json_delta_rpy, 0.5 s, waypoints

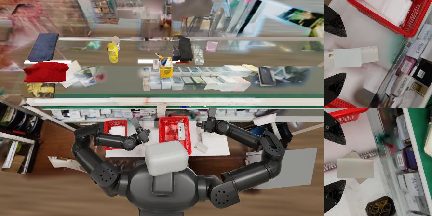R 403 -308 127, 24 -8 -97, -23 -97 2, 74. L 315 174 137, 25 16 -95, 56 -83 1, 74. Camera 51 7 1280, 40 2 -92, 6 -100 0

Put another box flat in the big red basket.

{"right": {"position": {"x": 2.9, "y": -16.9, "z": -0.8}, "rotation": {"roll": 1.0, "pitch": -0.4, "yaw": -1.3}}, "left": {"position": {"x": -5.0, "y": -15.8, "z": -6.3}, "rotation": {"roll": -0.7, "pitch": 2.5, "yaw": 3.1}, "grip": 0.80}}
